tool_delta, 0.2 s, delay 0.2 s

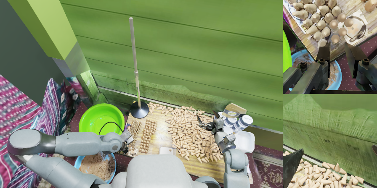R 361 934 406, -25 25 94, 96 -3 26, 101. L -116 1113 238, 13 98 12, 66 1 -75, 21. Camera 1176, -1 87 50, 100 2 0

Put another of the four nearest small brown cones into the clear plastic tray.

L497499513500500499499
